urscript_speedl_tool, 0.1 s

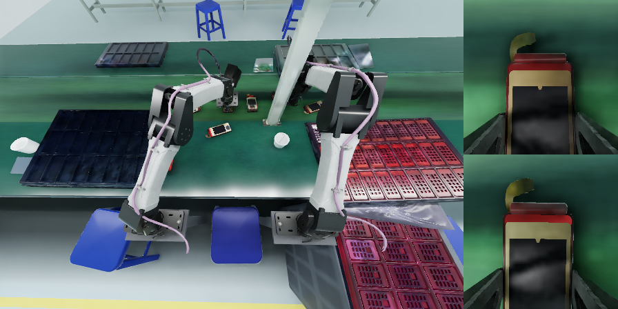R 236 534 549, -25 88 40, 96 28 -2, 54. L -32 542 553, 0 84 55, 100 0 -1, 53. Camera 558, -2 91 42, 100 2 0

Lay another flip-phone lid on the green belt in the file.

speedl(in_tool([-0.012, -0.007, 0.017, 0.02, -0.02, -0.02]), a=5) # right
rq_move(146) # right
speedl(in_tool([0.003, 0.001, -0.004, 0.00, 0.00, 0.00]), a=5) # left
rq_move(148) # left
